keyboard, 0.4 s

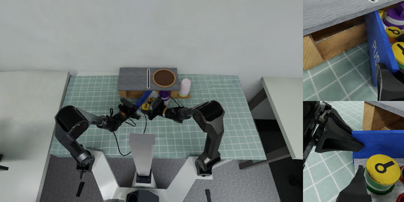R -8 850 475, -73 49 48, 56 0 83, 60. L -80 842 471, 47 53 71, 84 0 -55, 8. Camera 914, 1 85 52, 100 -2 0

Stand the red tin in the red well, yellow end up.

R> d31 r24 s20 k2 e6 x1 L> x6
